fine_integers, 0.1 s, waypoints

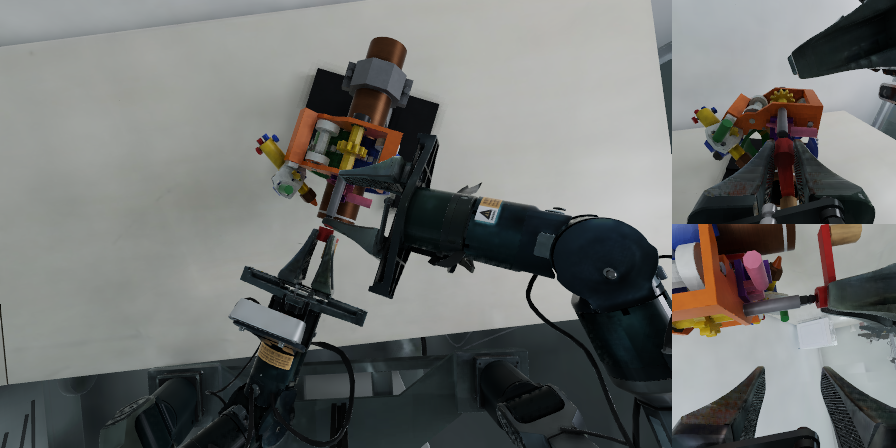R 328 -25 327, 27 84 -47, -92 37 14, 50. L 283 6 258, 92 -38 -10, -36 -92 15, 19. Camera 296 -17 696, 2 1 -100, -5 -100 -1
32777,-2453,32655,-11443,18581,8547,4993,28318,646,25805,20806,-2467,18292,1851

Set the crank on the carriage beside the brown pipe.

32836,-2381,32628,-11467,18605,8612,5006,28827,394,25880,20825,-2414,18244,0
